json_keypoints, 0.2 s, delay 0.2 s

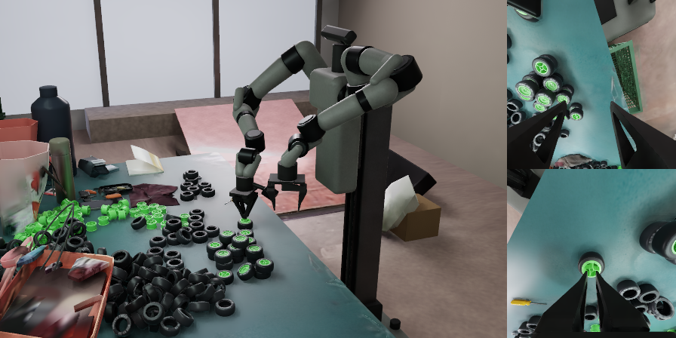R 356 93 49, 0 1 -100, 70 71 1, 13. L 296 291 150, 0 -1 -100, -91 41 0, 66. Camera 907 1704 827, -32 -88 -34, -94 34 0
{"right": {"points": [356.4, 92.1, 169.5, 344.9, 81.3, 49.4, 368.0, 104.8, 49.6]}, "left": {"points": [296.5, 291.7, 270.4, 257.1, 308.8, 150.3, 335.8, 273.3, 150.5]}}

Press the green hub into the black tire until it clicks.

{"right": {"points": [356.5, 91.2, 159.2, 344.4, 79.9, 39.1, 368.5, 104.4, 39.3]}, "left": {"points": [296.5, 291.7, 270.4, 256.4, 309.0, 150.3, 336.5, 272.8, 150.5]}}
